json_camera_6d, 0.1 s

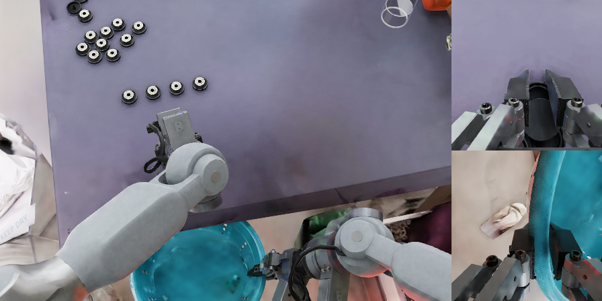R 57 251 1107, -58 32 75, -80 -39 -45, 14. L -110 -26 1141, -22 -22 95, 94 -30 15, 19. Camera 1025, 0 -43 -90
{"right": {"position": [0.057, 0.251, 1.107], "rotation": [-0.149, 0.865, -0.480, -0.801, -0.390, -0.454], "gripper": 0.014}, "left": {"position": [-0.110, -0.026, 1.141], "rotation": [-0.255, -0.928, -0.272, 0.942, -0.301, 0.146], "gripper": 0.019}}

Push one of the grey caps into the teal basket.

{"right": {"position": [0.057, 0.251, 1.107], "rotation": [-0.149, 0.865, -0.480, -0.801, -0.390, -0.455], "gripper": 0.000}, "left": {"position": [-0.090, 0.011, 1.128], "rotation": [-0.251, -0.932, -0.260, 0.946, -0.293, 0.140], "gripper": 0.019}}
